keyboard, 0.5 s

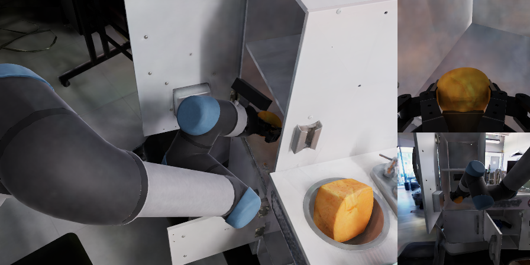R 167 751 719, 61 62 50, 64 0 -77, 53. Camera 807, 0 74 68, 100 0 0

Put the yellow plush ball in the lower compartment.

> d19 f12 w14 l1 x40
